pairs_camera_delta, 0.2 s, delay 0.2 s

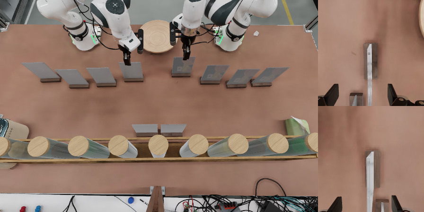R -169 -266 970, -2 31 95, 4 95 -31, 75. L 144 -296 975, 0 36 93, 0 -93 36, 76. Camera 1046, 0 -35 -94

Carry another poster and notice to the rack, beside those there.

R: position x=+1 y=-5 z=-6 rotation rx=-2.1 ry=+1.2 rz=+0.8 grip=+1 | L: position x=+6 y=-6 z=+2 rotation rx=+0.4 ry=-0.2 rz=-1.1 grip=-1
